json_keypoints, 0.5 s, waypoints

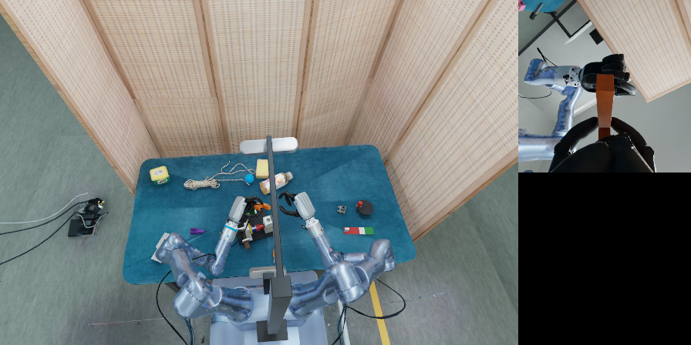R 377 -73 298, 7 99 -9, 68 2 73, 30, tips -32 98 113, -51 120 134, -52 87 95, -55 85 65, -70 83 53. L 365 2 301, -10 -99 11, 81 -1 58, 11, tips 18 102 109, 43 108 134, 38 76 82, 48 74 63, 62 70 51. Camera -181 36 1406, 54 -2 -84, -6 -100 -1
{"right": {"points": [369.6, -192.5, 308.1, 360.3, -73.7, 279.1, 394.7, -72.7, 315.9], "thumb": [-32.0, 97.9, 113.1], "index": [-51.4, 120.4, 133.9], "middle": [-52.4, 86.8, 94.9], "ring": [-55.1, 84.6, 64.8], "little": [-70.4, 82.7, 53.1]}, "left": {"points": [376.3, 120.3, 287.3, 377.4, 1.4, 309.8, 351.8, 1.9, 291.6], "thumb": [18.3, 102.1, 109.2], "index": [42.9, 108.5, 134.0], "middle": [38.2, 75.8, 82.4], "ring": [48.3, 74.5, 63.2], "little": [62.4, 70.3, 51.2]}}

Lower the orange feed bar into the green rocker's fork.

{"right": {"points": [382.4, -176.7, 277.9, 361.1, -56.6, 265.9, 400.2, -57.0, 297.5]}, "left": {"points": [376.4, 120.2, 287.2, 372.8, 1.4, 306.5, 356.5, 1.7, 294.9], "thumb": [18.3, 102.1, 109.4], "index": [42.8, 108.3, 134.0], "little": [62.3, 70.3, 51.1]}}
